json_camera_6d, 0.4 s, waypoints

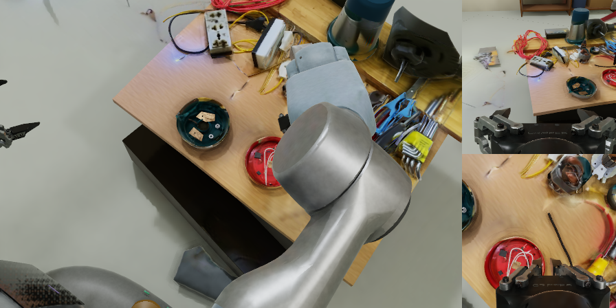R 135 -28 1124, -1 33 94, 98 -18 7, 15. L -364 -92 962, 61 -29 74, 65 72 -26, 104. Camera 1098, 0 -36 -93
{"right": {"position": [0.135, -0.028, 1.124], "rotation": [-0.190, -0.926, 0.325, 0.982, -0.177, 0.070], "gripper": 0.015}, "left": {"position": [-0.364, -0.092, 0.962], "rotation": [0.453, -0.633, -0.627, 0.647, 0.718, -0.257], "gripper": 0.104}}

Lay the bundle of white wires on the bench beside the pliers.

{"right": {"position": [0.113, 0.019, 1.115], "rotation": [0.056, -0.930, 0.362, 0.998, 0.053, -0.019], "gripper": 0.015}, "left": {"position": [-0.364, -0.092, 0.962], "rotation": [0.453, -0.633, -0.627, 0.647, 0.718, -0.257], "gripper": 0.104}}
